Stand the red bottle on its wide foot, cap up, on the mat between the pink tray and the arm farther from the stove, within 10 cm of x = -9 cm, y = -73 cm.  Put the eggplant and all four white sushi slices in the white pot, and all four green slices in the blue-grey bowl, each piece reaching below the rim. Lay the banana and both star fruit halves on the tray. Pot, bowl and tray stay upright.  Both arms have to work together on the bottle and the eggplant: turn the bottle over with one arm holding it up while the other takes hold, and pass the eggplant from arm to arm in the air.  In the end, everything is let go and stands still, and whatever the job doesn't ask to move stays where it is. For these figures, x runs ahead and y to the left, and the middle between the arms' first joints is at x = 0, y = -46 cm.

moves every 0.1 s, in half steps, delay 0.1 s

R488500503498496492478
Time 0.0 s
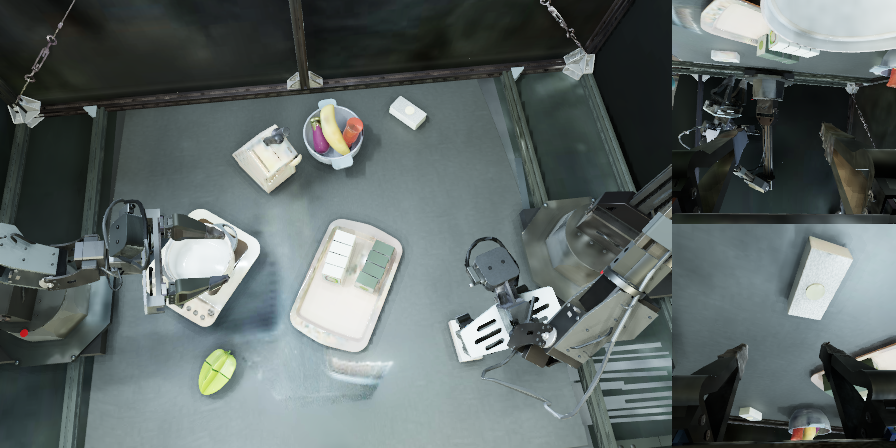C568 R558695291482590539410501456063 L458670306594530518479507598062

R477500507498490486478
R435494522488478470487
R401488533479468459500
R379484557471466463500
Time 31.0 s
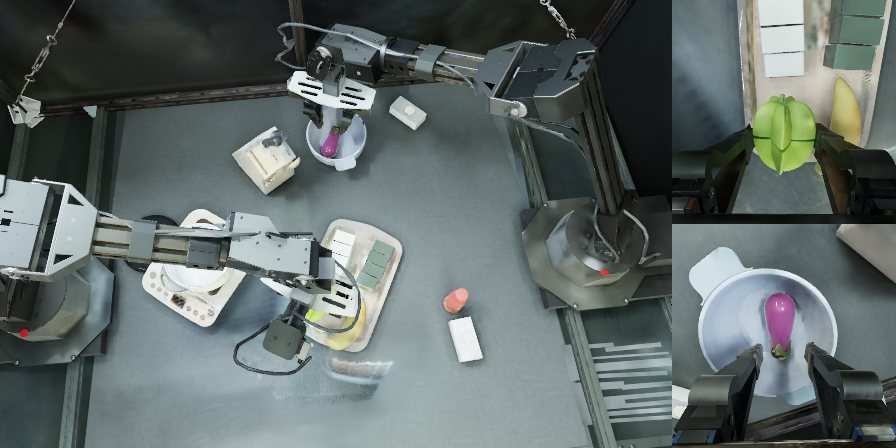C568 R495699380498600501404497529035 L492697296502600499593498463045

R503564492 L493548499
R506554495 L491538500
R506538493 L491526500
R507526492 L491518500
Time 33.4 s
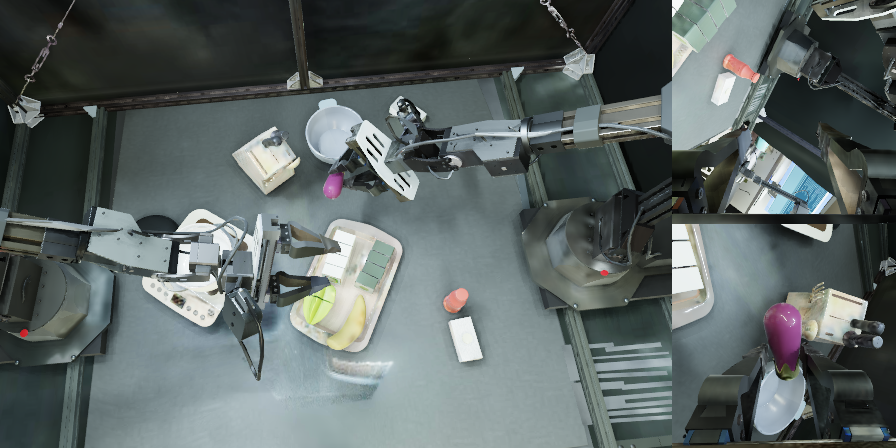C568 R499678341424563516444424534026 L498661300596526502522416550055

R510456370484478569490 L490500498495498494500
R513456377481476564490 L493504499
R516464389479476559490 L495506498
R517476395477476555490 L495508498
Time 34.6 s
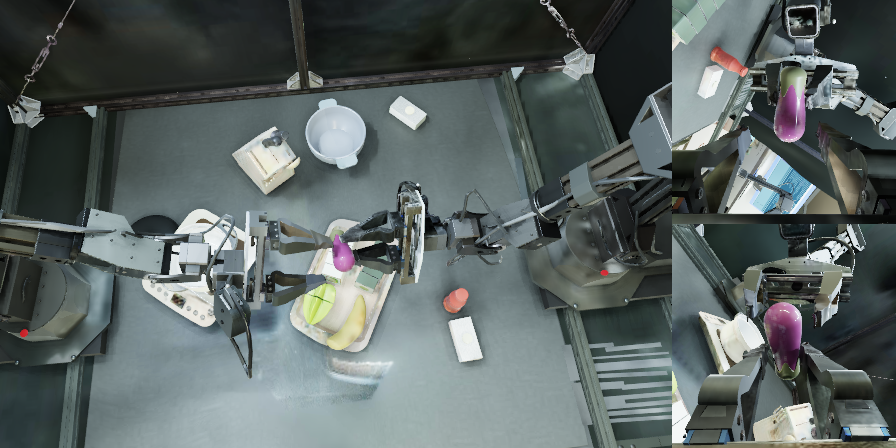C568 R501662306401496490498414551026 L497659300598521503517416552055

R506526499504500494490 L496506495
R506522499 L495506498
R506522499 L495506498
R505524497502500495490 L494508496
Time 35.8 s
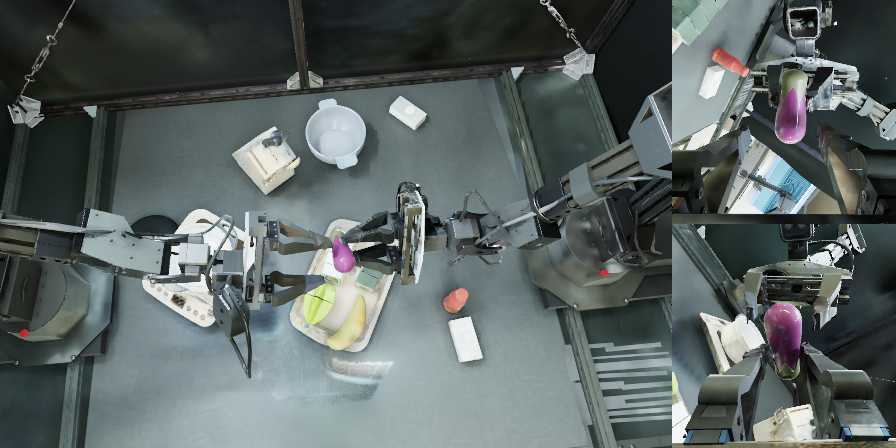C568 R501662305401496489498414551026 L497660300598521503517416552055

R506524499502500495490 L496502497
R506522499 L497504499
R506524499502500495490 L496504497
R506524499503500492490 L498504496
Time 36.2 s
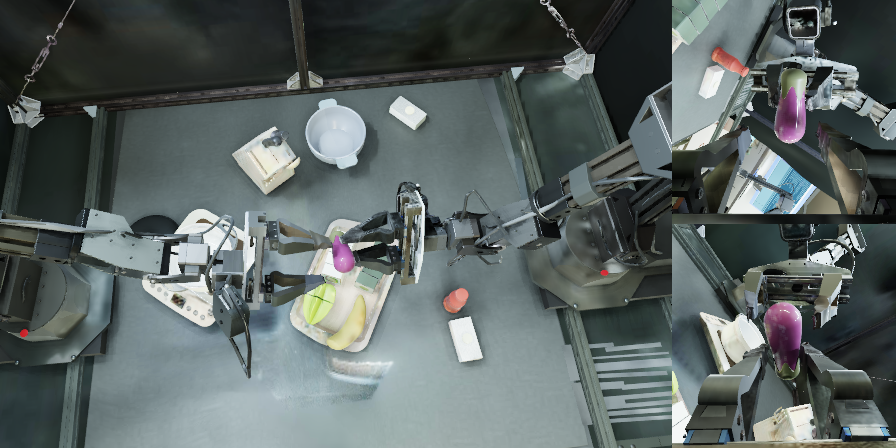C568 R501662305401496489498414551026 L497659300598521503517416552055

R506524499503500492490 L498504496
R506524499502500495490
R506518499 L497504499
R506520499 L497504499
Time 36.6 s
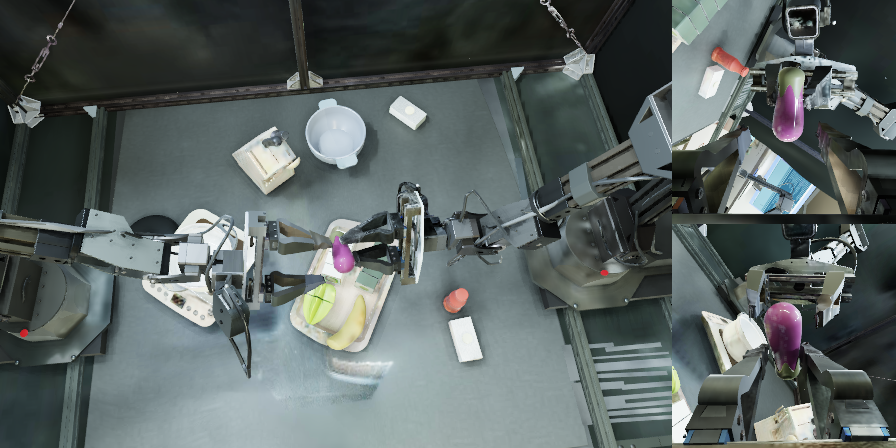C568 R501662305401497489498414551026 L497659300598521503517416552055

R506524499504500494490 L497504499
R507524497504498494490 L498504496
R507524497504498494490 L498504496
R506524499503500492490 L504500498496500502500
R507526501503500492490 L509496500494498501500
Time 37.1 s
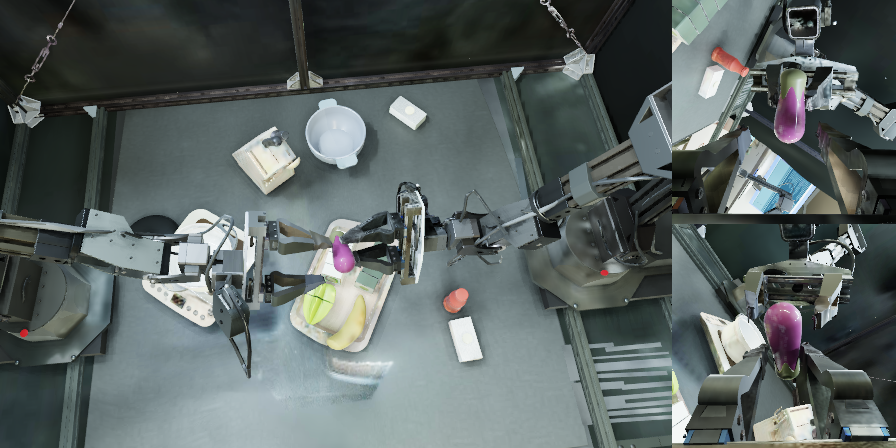C568 R501662305401496489498414551026 L497660300598522503517416552055

R506524499502500495490 L527494496494500501500
R506520499 L545490497491500500500
R506520499 L546500499494500501500
R506522499502500495490 L540506497
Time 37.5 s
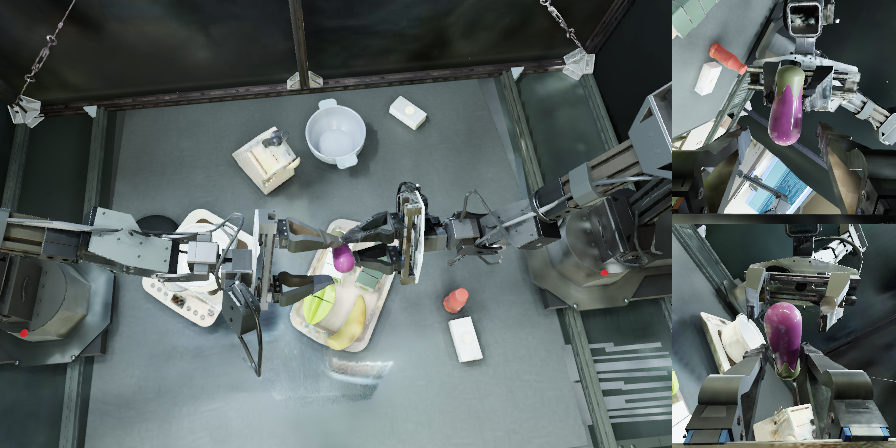C568 R501662305401496489498414551026 L501659300597522503517419555055

R506522499502500495490 L526506499499500498460
R506524499503500492490 L517502499499500498460
R506522499502500495490 L511498499499500498460
R505522497502500495490 L507498497499500498475
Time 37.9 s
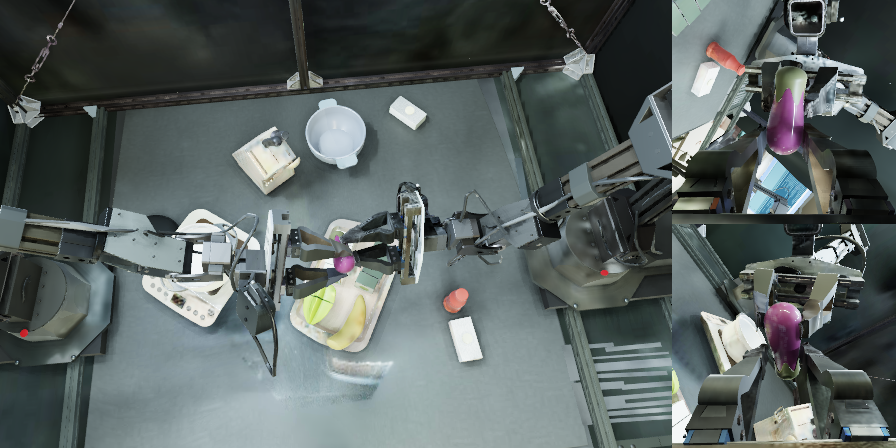C568 R501662305401497489497414551026 L504660300597523503517419556026

R506522499502500495490 L507496497499500498475
R506522499502500495490 L506498499499500498475
R506522499504500494490 L506498499
R506522499504500494490 L506498499
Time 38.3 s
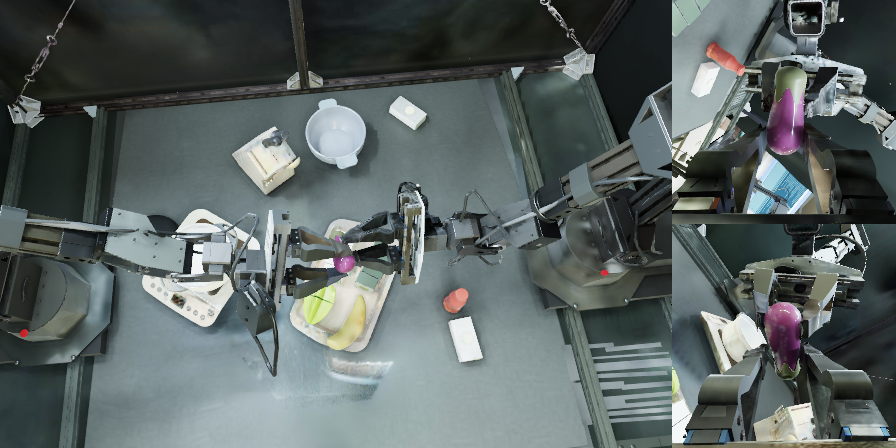C568 R501662305401497489498414551026 L504660300597523503517419556026

R506522499504500494529 L507498497
R506522499504500494529 L507498497
R506522499502500495524 L507496497
R508522498504498494506 L505500497
R505520497 L505498497
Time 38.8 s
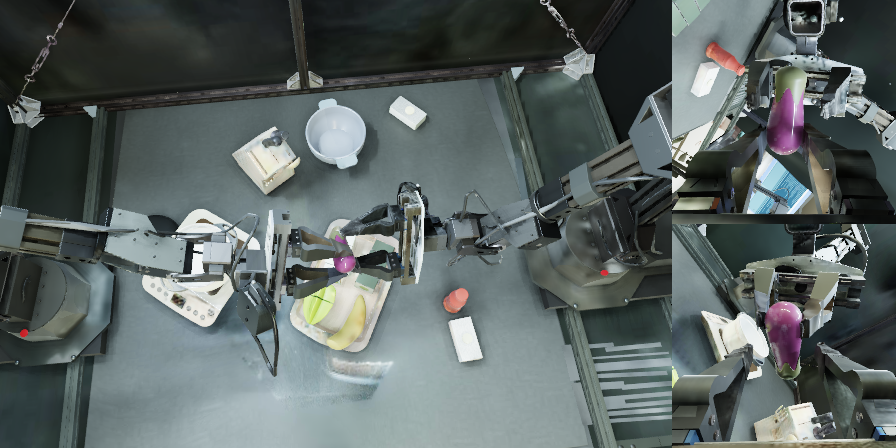C568 R501662305401497489497414551053 L504660300597523503517419556026

R506520499 L505498497
R506520499 L505498497
R516518501 L497496499
R523518502 L488496499498500501490
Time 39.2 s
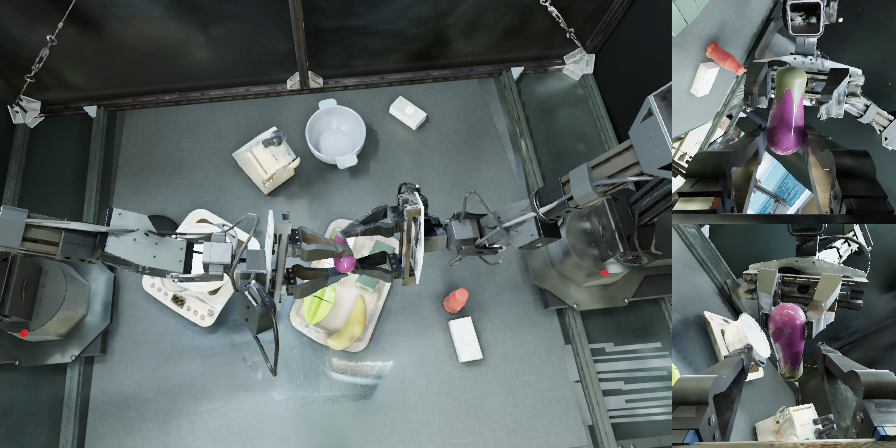C568 R501663305401498489496414550054 L504660300597522503517419556026

R537520505503500492500 L453510509497496517490
R545524507502502486500 L420524518493494532490
R526536508505502469500 L387544528490488549490
R502548508507502453500 L367560540487484561490
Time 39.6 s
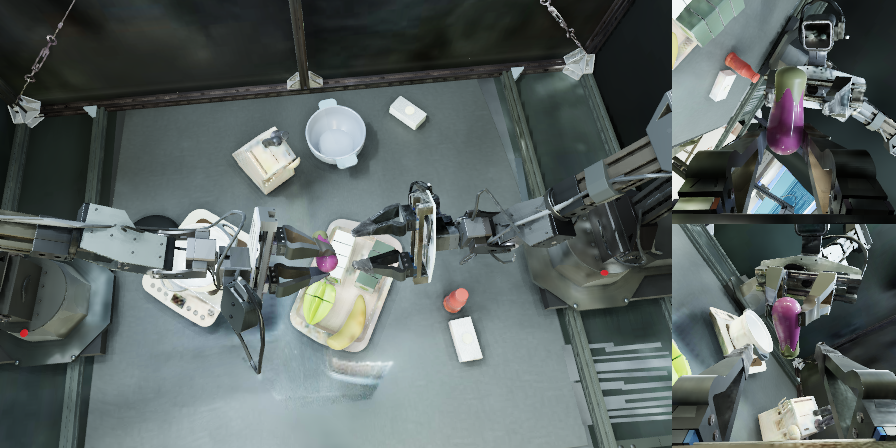C568 R505664306401502489493414550054 L495662302594534504526423558026

R489560510510502440500 L353564536486482564490
R485564511511502433500 L346564530486482564490
R495572513510502427500 L344558525489482562490
R507578514511502424500 L341556519490482560490
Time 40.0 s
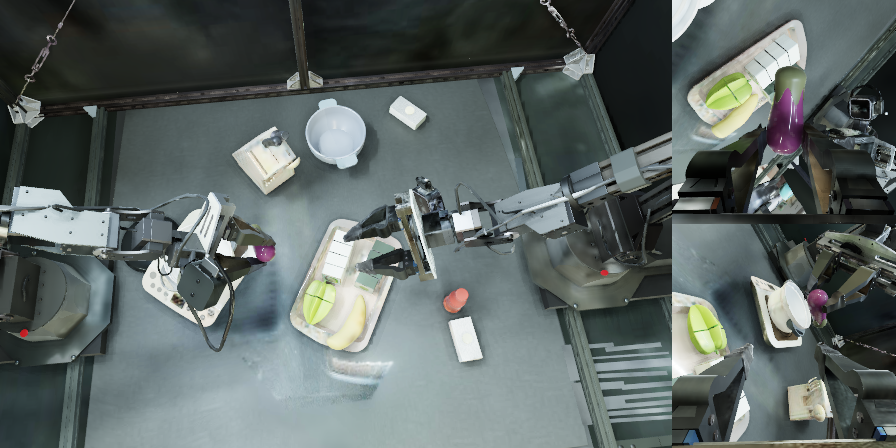C568 R504672307407536491464419547054 L471671308575566509544441567026

R527582516510502418500 L351546512490482553490
R542586518510502413500 L363542509492482548490
R565588520510502409500 L405530505494488534490
R579590523509502405500 L444522502497494521490
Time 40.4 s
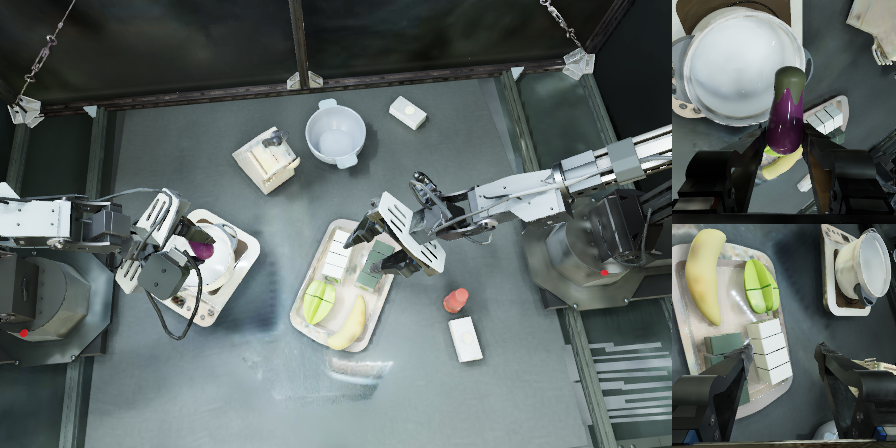C568 R509684309435575495431443544054 L447677310551585511552459575026

R573572519506502422500 L474516501499496512490
R561554513503502441500 L488514499499498507490
R536534507503500468500 L496512500
R518524505501498484500 L496514500
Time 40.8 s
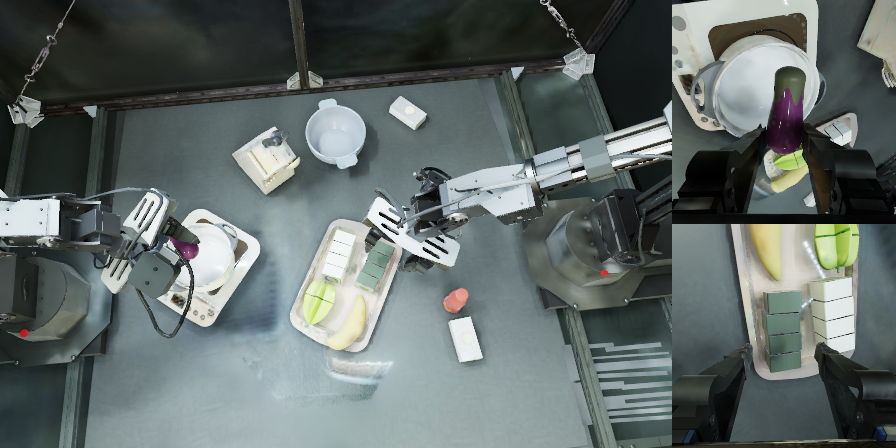C568 R520693312470595498414474544054 L442678310547588512552462577026

R506518504501498493500 L497512499
R504516503502498495500 L496512500
R505514502502498495500 L496512500
R505514502499500494500 L496512500
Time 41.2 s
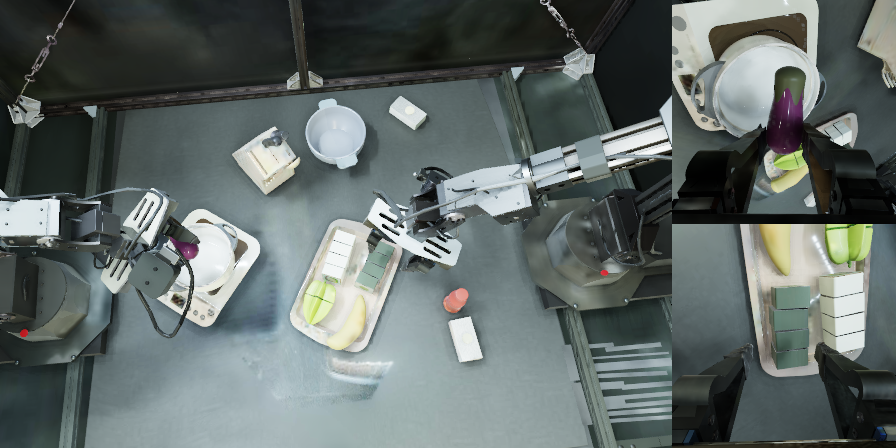C568 R521694312472596498413476543054 L442678310547588512552462577026

R504514500 L496512500
R504514503 L496512500
R504516503 L497510499
R504516503 L500506500
R504516503 L500504500
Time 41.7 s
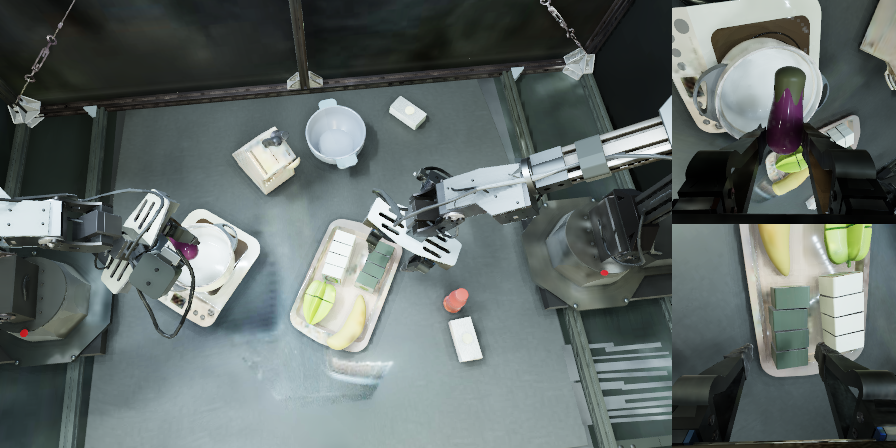C568 R521694312473596498413476544054 L441679310545588511552463577026

R504514503
R505516502
R504514503
R496512502503498488500 L501506502496496511490
R488510499501498479500 L503510501492492521490
R479528499503498463500 L509518505485484543490
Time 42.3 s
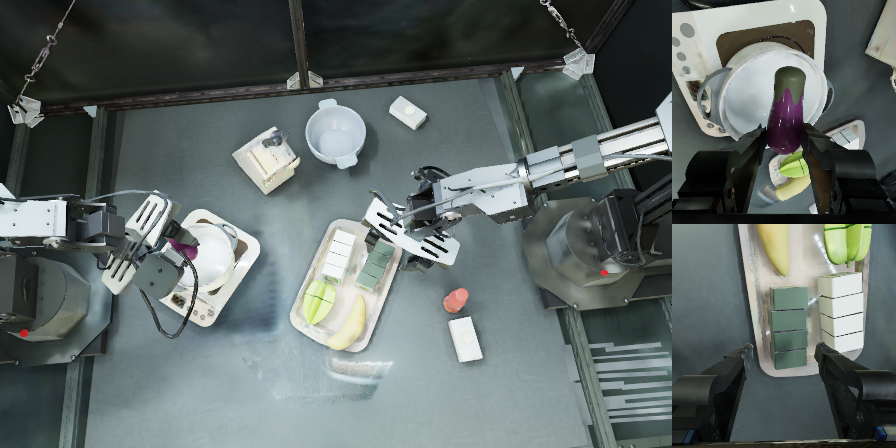C568 R520694312475597498413478544054 L441681310541591511553467578026

R476542500504498452500 L512528507479476563490
R484560499504498461500 L514540507481476558490
R494570501503498474500 L511550506485482544490
R502562499501498488500 L510556502493490523490
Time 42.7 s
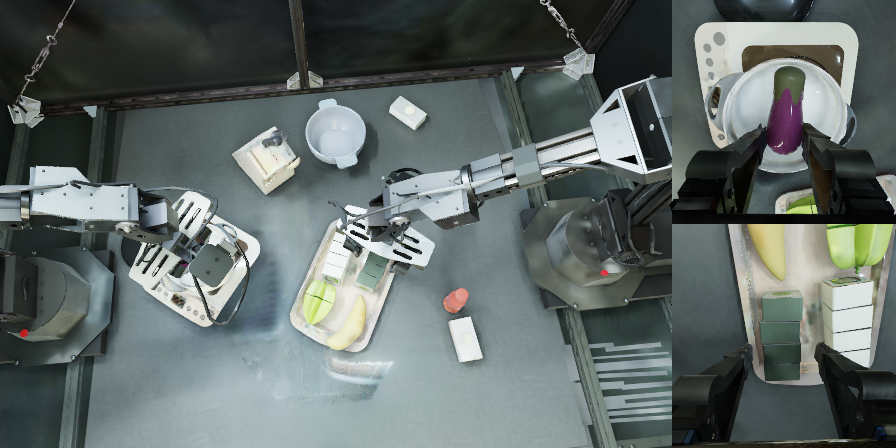C568 R515701312497600500410497543054 L441689311504600502549496587026

R504550498501498493500 L508558503497496508490
R504534498500498496460 L507546501
R509524500499498494460 L503538501
R513518499501498493460 L500520500
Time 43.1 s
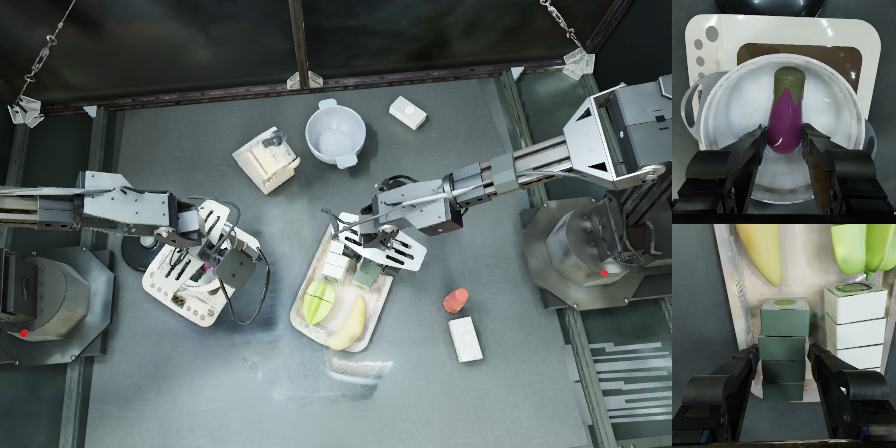C568 R514705312497600500410497543038 L443698311501600501547499588026

R511518499502498495464 L497508499
R511518499502500495464 L497502499500500500514
R511518499501498493464 L497498499500500500511
R513506499499498494490 L497482499500500500509
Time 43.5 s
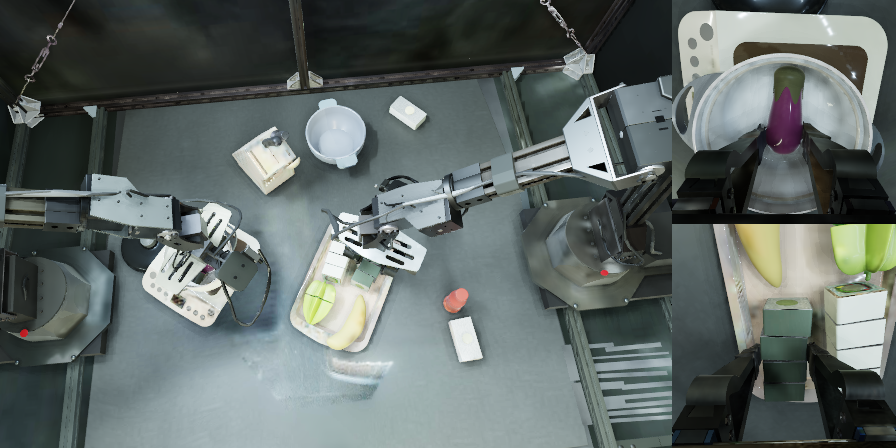C568 R514705312497600500410497543038 L443700311501600500547499588035

R511494499499498494490 L498464501
R513462514500502496490 L504428500
R512430525501506497490 L514398502501502493500
R512414563501518497490 L536394510507524486527
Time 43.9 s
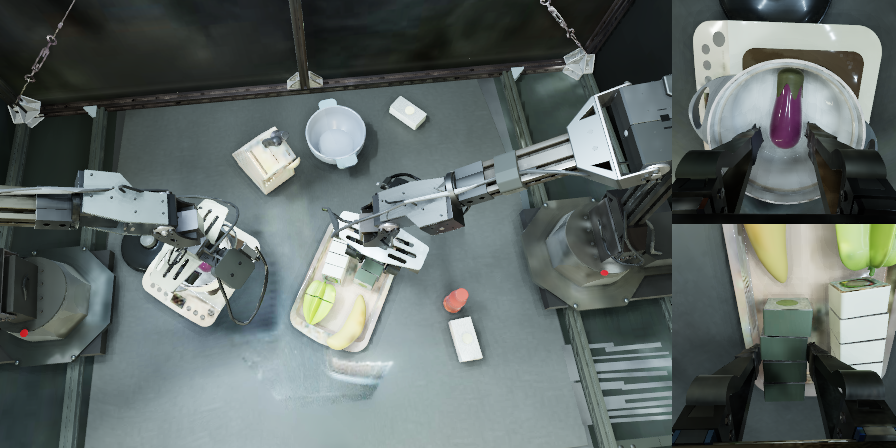C568 R516700313499600500410499544037 L442692311498600500547501588035

R511414599501528497490 L557402518513544481527
R505428628499536498490 L590428522521572475516
R495438641500540500490 L612452523528590471500
R480456646500538500490 L627486516535600470500
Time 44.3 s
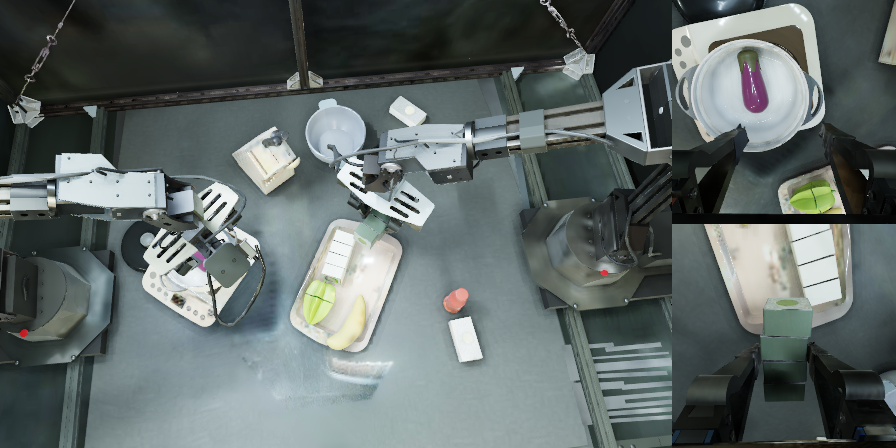C568 R516687330499600501419499559037 L452681315509599507572489569061

R468468645499536498490 L630508510537600471500
R455494645498532496490 L632536500538602473500
R447510642498528496490 L631556492537600476500
R441528634498522496490 L608560485532582478500
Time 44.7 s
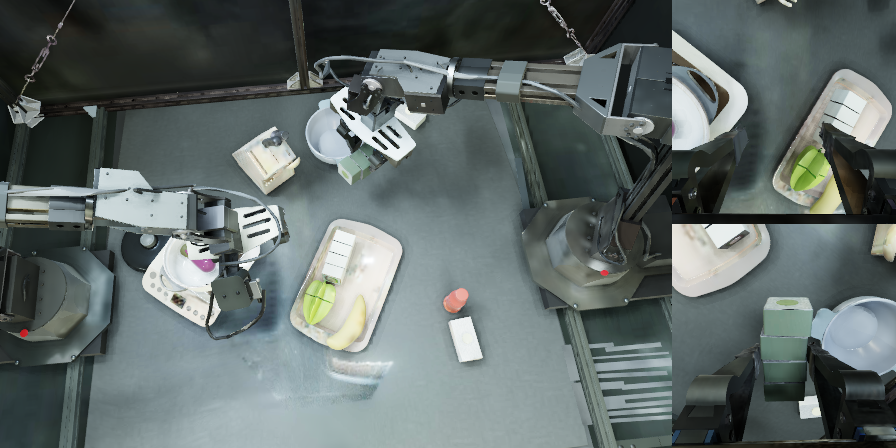C568 R508681359498600501436498577037 L476687317533593516594466501061

R435540625499516498490 L583558479525566482500
R448542593499510498490 L547534482515540489500
R462538564499506498490 L521514488506520495500
R479522532 L507500492503508496500
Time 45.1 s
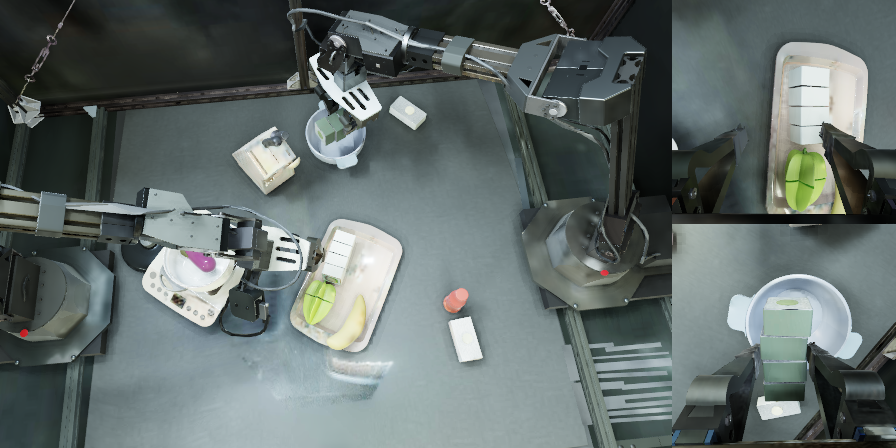C568 R499686375498600501443498582037 L486695315544589515588461472061

R491512513 L503496492
R498508501 L501494493
R501508502 L499494494
R501508502 L501492493
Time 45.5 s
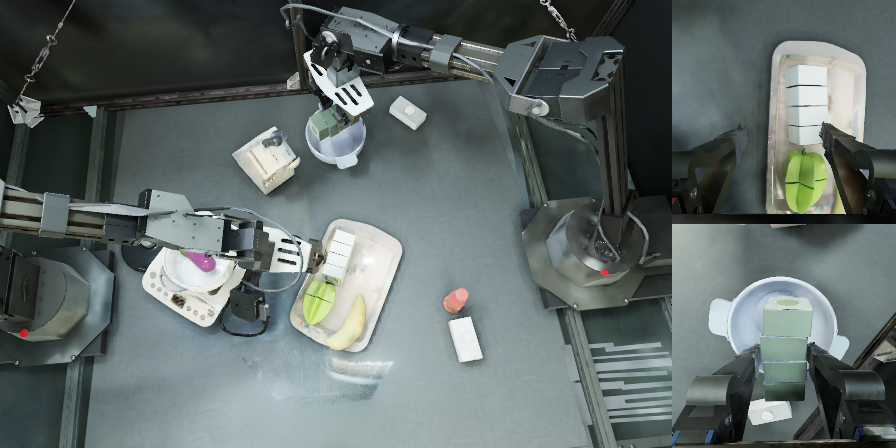C568 R497688378499600501443498582037 L487695315545588515587461470061

R501508502 L501492493
R501506502 L501492493
R502506499 L501492493
R502506499 L501492493
R501506502 L500492491
R503506501 L501492493
R502506499 L501492493
R503504501 L499494494
R503506501 L500492491
R503506501 L501490493
L501492493
L501492493
L501492493
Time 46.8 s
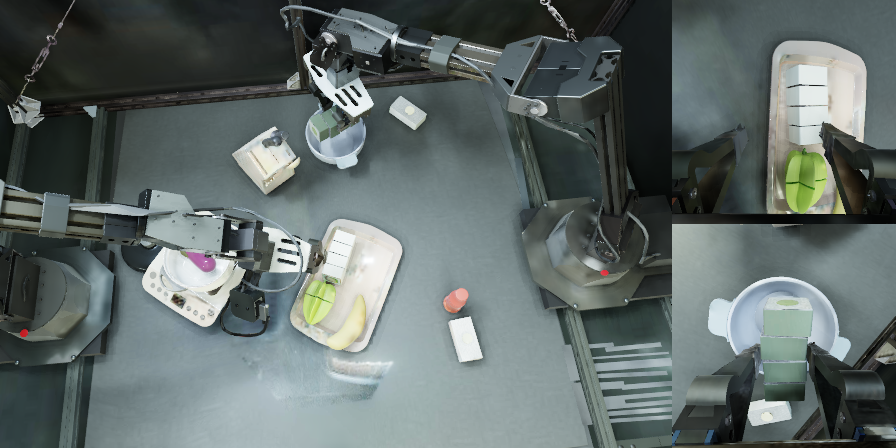C568 R497688378499600501443498582037 L487695315545588515587461470061

L501492493
L501492493
L499492494
L500492496
L500492496
R500506500 L511496504501498506500
R500514500 L520500510501498513500
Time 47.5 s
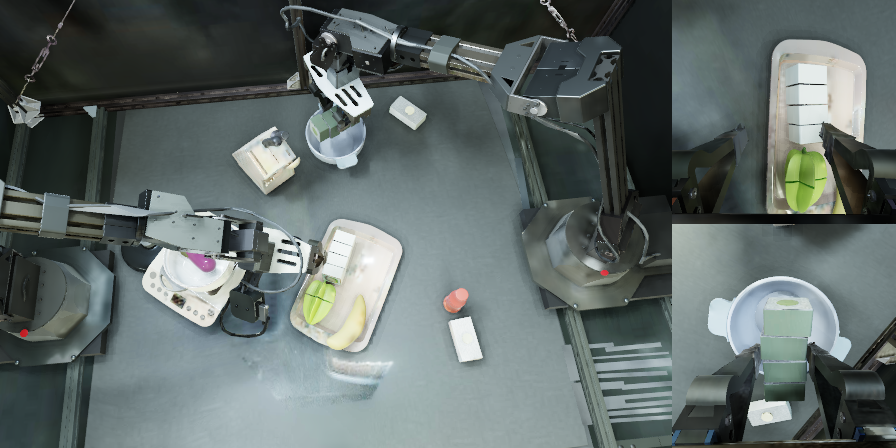C568 R497689378499600501443499582037 L487696314544589515587462470061

R497538499 L548498517500496529500
R501560497 L570494522497494541500
R503562501 L568494517492496554500
R504558498 L562490509487498561500
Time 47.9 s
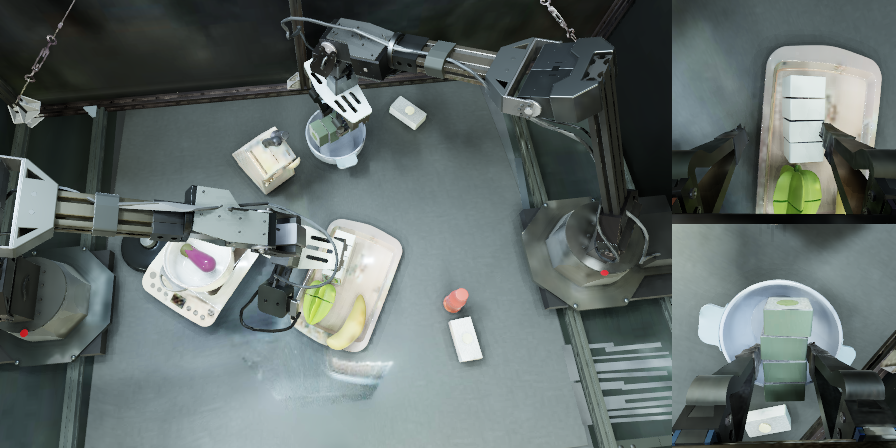C568 R497695378499600501443498582037 L494698317524596515594481471061

R504538498 L541492498483500554500
R503522496 L523496493484502545500
R502510499499500498518 L511514495489502527500
R504506498499500498518 L503528501493502512500
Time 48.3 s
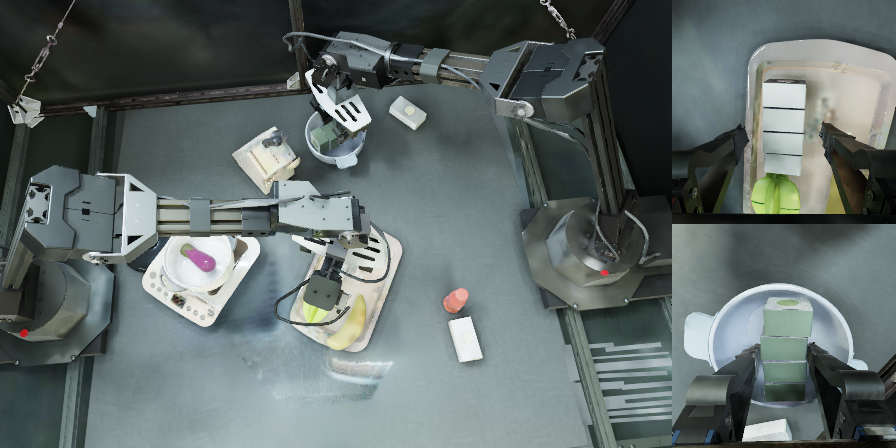C568 R497700378499600501443498582038 L500702316491599506595511471061

R503492496499500498516 L500528504
R502476499 L503516505
R508440494503500505500 L500504504499500498460
R514406491508500512500 L499496503499500498460
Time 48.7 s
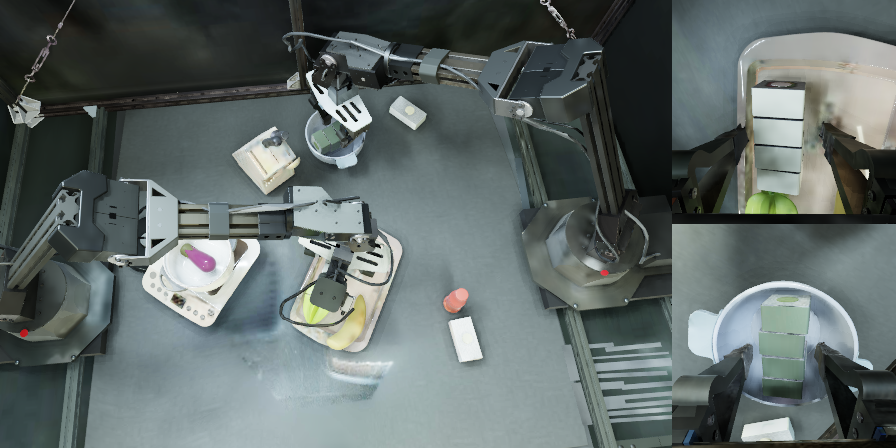C568 R498700378500600500443500582054 L500709316487599504594514470055

R544382475517500527500 L500488504499500498460
R573382462522500538500 L500486504499500498464
R599398447527498545500 L499486503499500498464
R616418437529500548500 L499486503499500498464
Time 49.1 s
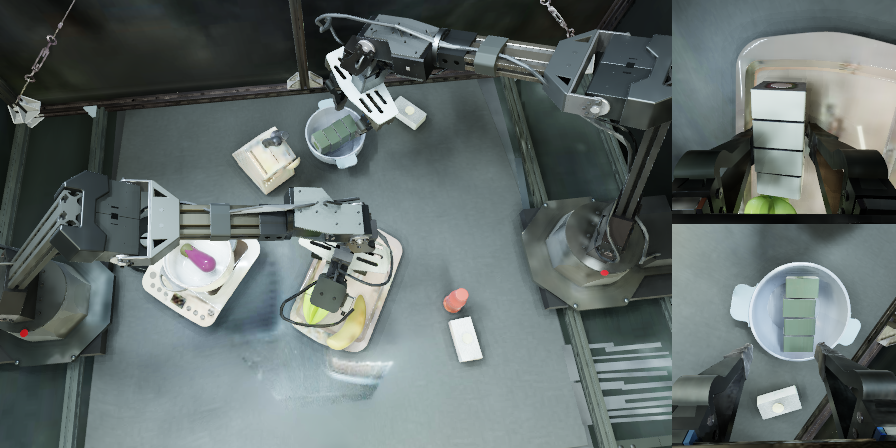C568 R508679372481598511445480581054 L500709316487599504594514470037

R598454445522500538500 L501472502
R574480461515500528500 L502460504
R541500479508500512500 L505424502
R520504491 L512390503
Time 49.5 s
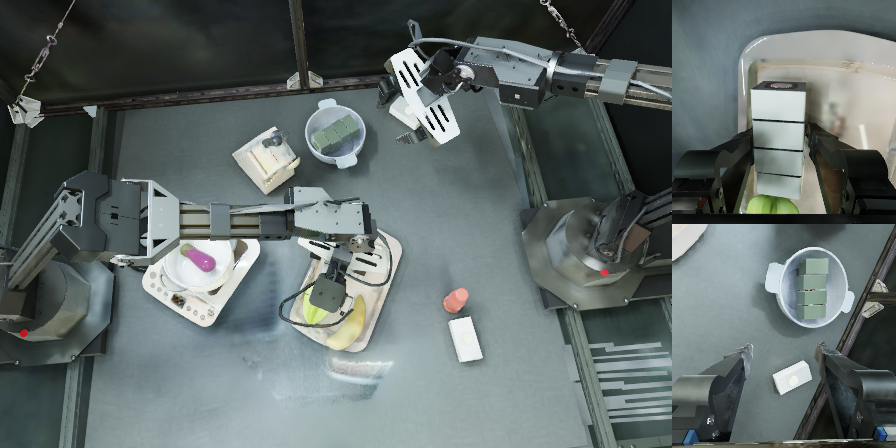C568 R521672365463591521450462578054 L499708316485599503594516470037

R507506497 L504366505500500491490
R503508496 L492352506501500488490
R501508497 L451358508500502485490
R501508497 L412370510499500483490
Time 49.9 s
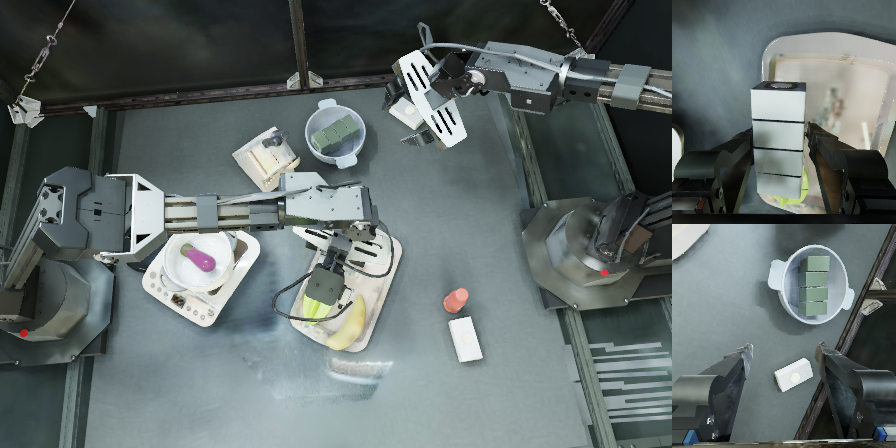C568 R523672364462590522451461578054 L497694316484599503594516470037

R501506497 L377394507497500484490
R501506497 L359418504497500484490
R501506497 L343444494497500484490
R501506497 L333462488497500484490
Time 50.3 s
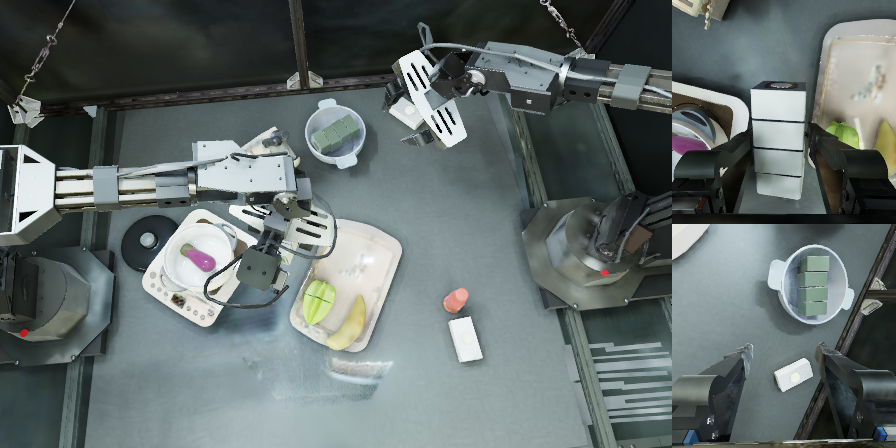C568 R523672364462590522451461578054 L476679317491600502595509470037

R501506497 L337484481498500486490
R503508496 L344502478497500488490
R501506497 L383510482498498492490
R501506497 L416512486499498494490
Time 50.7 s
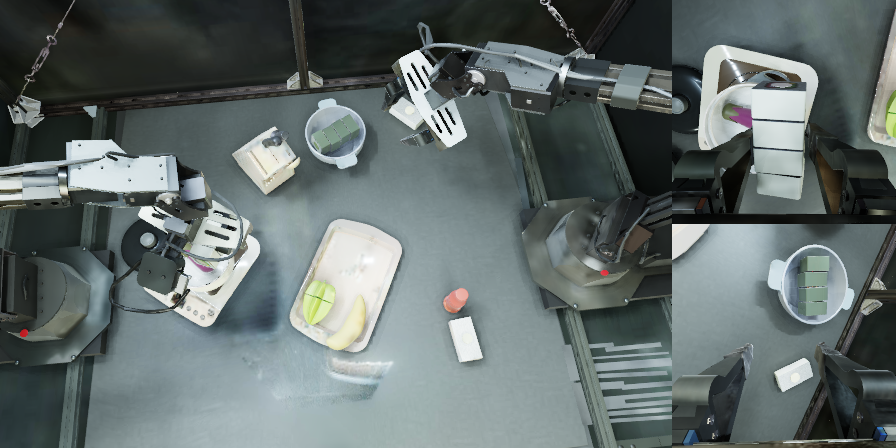C568 R523672364462590522451461578054 L449678314498600500595502470037

R501506497 L456508492
R503508496 L480502496
R501508497 L493498499
R501506497 L496496500
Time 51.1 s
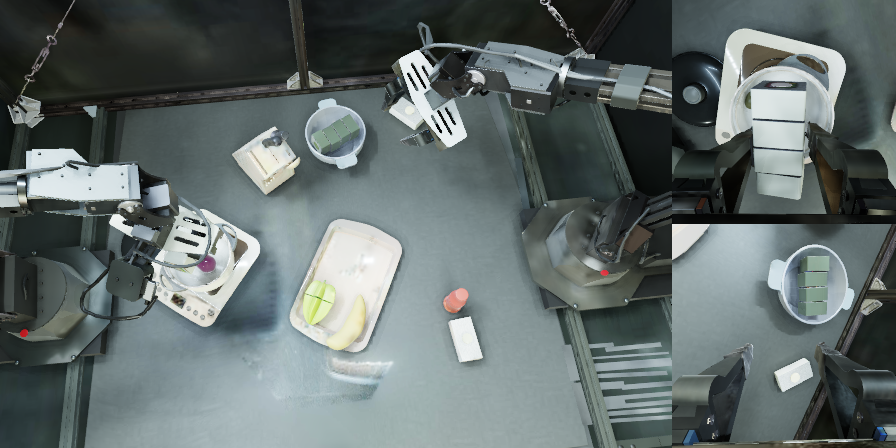C568 R523672364462590522451461578054 L441679312500600500595500470037

R501506497 L497496499
R501506497 L497496499
R501506497
R501506497
R501506497
R503508496
R501506497
R501506497
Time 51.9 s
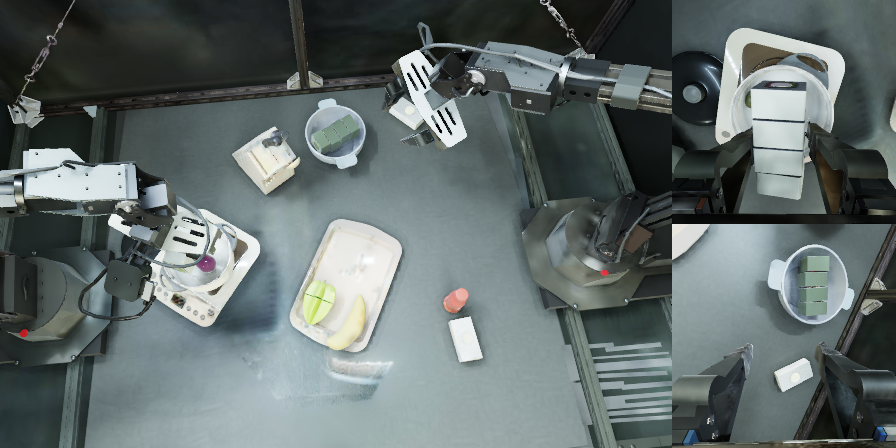C568 R523672364462590522451461578054 L441679312501600500596499470037

R503508496
R501506497
R501506497 L502510499
R501508497 L503520496
R501506497 L503544492
R501506497 L506560489
R503508496 L505558491
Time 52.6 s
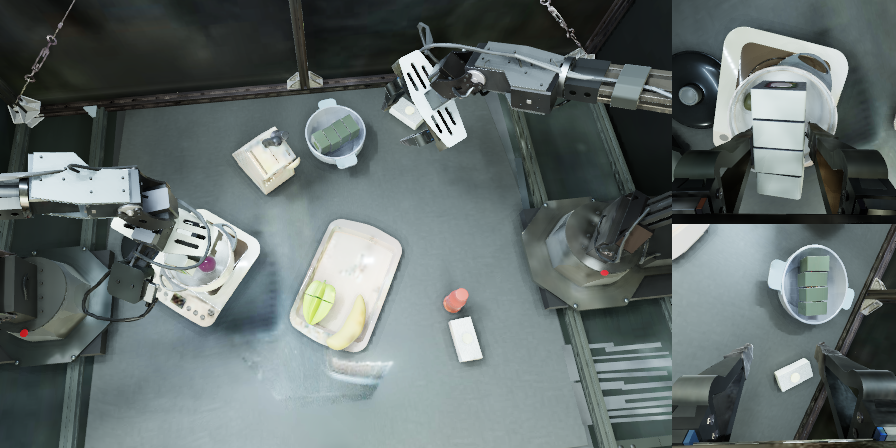C568 R523672364462590522451461578054 L441683312501600500596499471037

R501506497 L503550492
R501506497 L499532494
R501506497 L502518495
R501506497 L502508495498502501518
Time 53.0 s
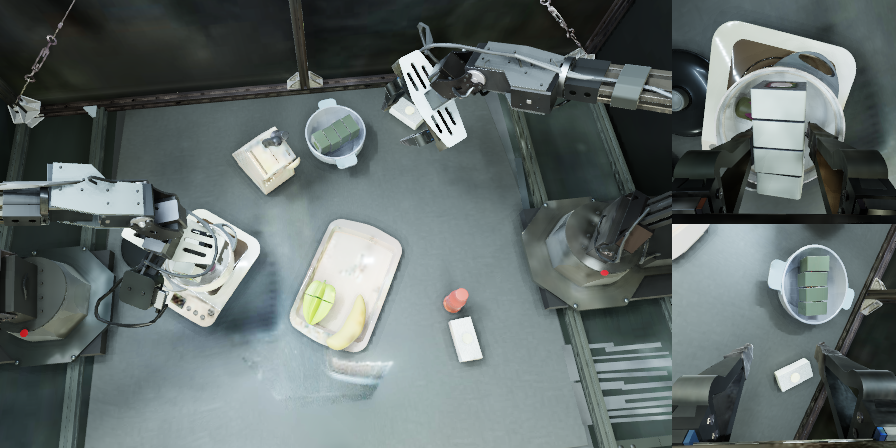C568 R523672364462590522451461578054 L442689311501600500596499471037

R501506497 L500506496499502503518
R501506497 L500490496499500503516
R501506497 L501474497
R501506497 L493440494503500488500
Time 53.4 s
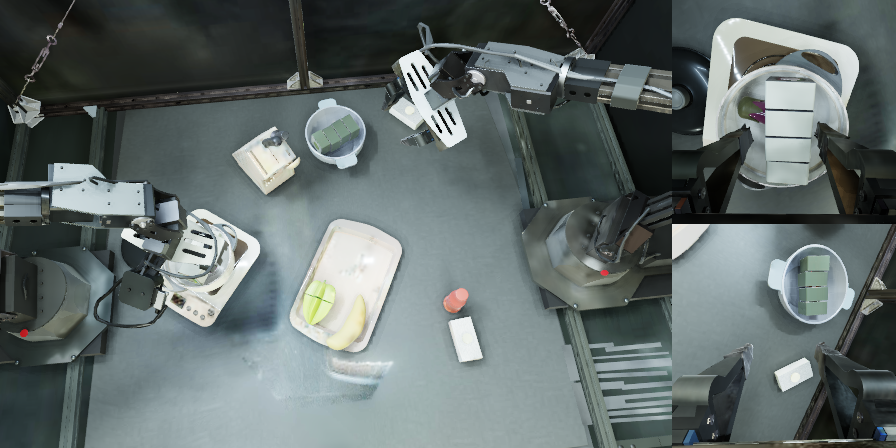C568 R523672364463590522451461578054 L441689311499600499596500471053

R501506497 L489412494506500475500
R501506497 L467418487511500453500
R501506497 L443442482513500439500
R501506497 L452468483511500444500
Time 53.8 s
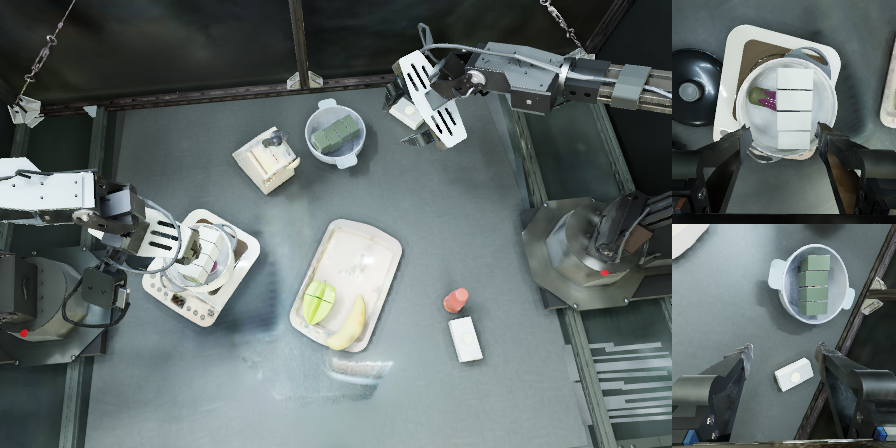C568 R523672364463590522451461578054 L435674310525597505593478470053

R502504499 L465488487508500456500
R499502498 L485500492503500479500
L496504495501500493500
L501506497
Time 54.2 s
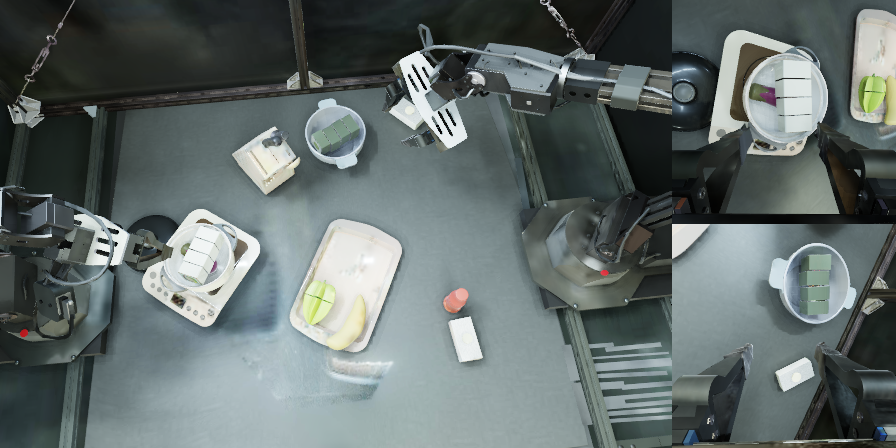C568 R523672364463590522451461578054 L430672308542590509587462469053

L503506496
L504506498
L504506498
L504506498
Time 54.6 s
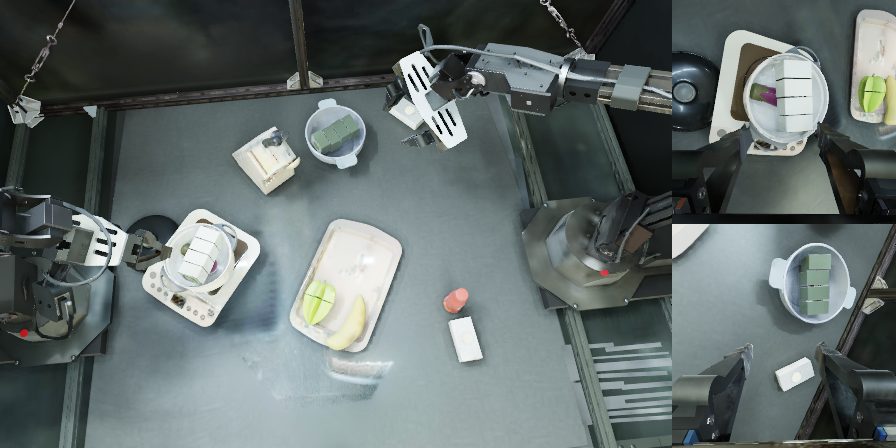C568 R523672364463590522451461578054 L430672308543590509587462469053

L504506498
L504506498
L504504498
L503506496
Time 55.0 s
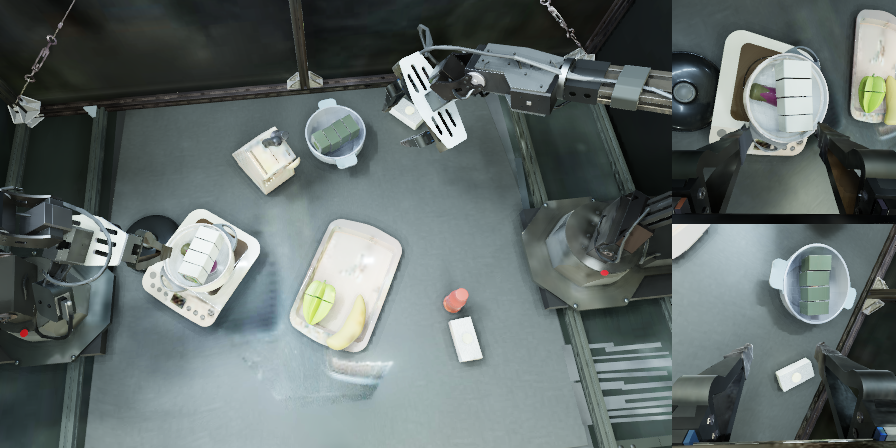C568 R523672364463590522451461578054 L430672308543590509587462469053

L504506498
L504506498
L504506498
L505506497
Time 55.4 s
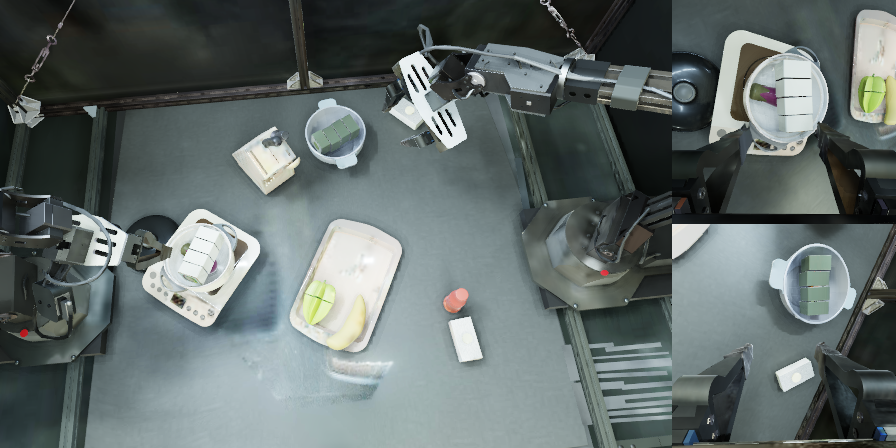C568 R523672364463590522451461578054 L430672308543590509587462469053

L504506498
L504504498
L504506498
L504504498
L504506498
L503506496
L504506498
L504506498
done
